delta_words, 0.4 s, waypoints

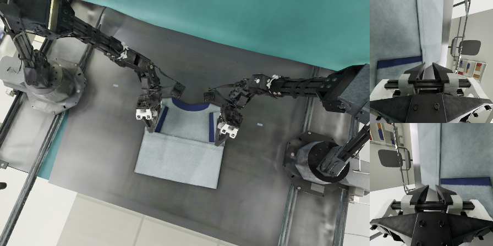R 116 760 113, -41 57 -71, 13 80 58, 19. L -107 759 159, 6 58 -81, -14 -80 -58, 19. Camera 804, 1 97 23, 100 -1 0

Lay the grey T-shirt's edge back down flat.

R right 11 up 31 away 26 tipaway 4 cw 1 tipright 1 open 13 L right 2 up 32 away 28 tipaway 4 ccw 1 tipright 1 open 13
